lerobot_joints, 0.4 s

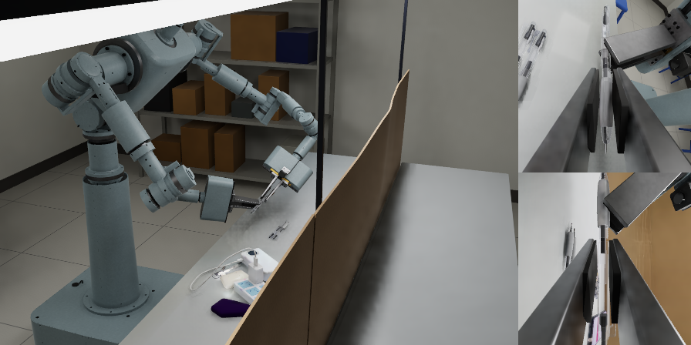R joints -8 88 -25 -94 -47 80 17, 362 35 87, 85 48 -20, 23 0 97, 9. L joints -8 66 -16 -78 -111 66 42, 383 84 98, -37 -72 -58, -85 1 53, 10. Camera 1001 -1676 867, -32 88 -34, 94 34 0
{"right_j1.pos": -8.0, "right_j2.pos": 88.3, "right_j3.pos": -25.0, "right_j4.pos": -93.9, "right_j5.pos": -47.4, "right_j6.pos": 80.2, "right_j7.pos": 17.3, "right_grip.pos": 10, "left_j1.pos": -8.2, "left_j2.pos": 65.5, "left_j3.pos": -16.0, "left_j4.pos": -78.3, "left_j5.pos": -111.3, "left_j6.pos": 66.0, "left_j7.pos": 41.8, "left_grip.pos": 12}

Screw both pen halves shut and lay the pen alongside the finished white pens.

{"right_j1.pos": -8.0, "right_j2.pos": 88.3, "right_j3.pos": -25.0, "right_j4.pos": -93.9, "right_j5.pos": -47.4, "right_j6.pos": 80.2, "right_j7.pos": 17.3, "right_grip.pos": 4, "left_j1.pos": -8.4, "left_j2.pos": 66.1, "left_j3.pos": -15.7, "left_j4.pos": -78.4, "left_j5.pos": -110.9, "left_j6.pos": 65.5, "left_j7.pos": 41.1, "left_grip.pos": 6}
